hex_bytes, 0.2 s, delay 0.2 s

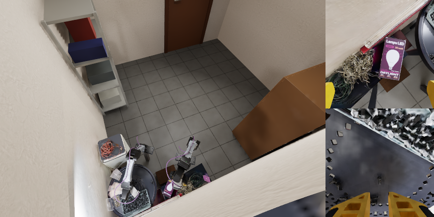R -294 1591 124, 0 100 -1, -64 -1 -77, 15. L 118 1337 144, -11 89 -45, -97 0 25, 93. Camera 1635, 0 85 53, 100 0 0

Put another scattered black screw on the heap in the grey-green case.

7EF80A816800800800D72800800800800800800000
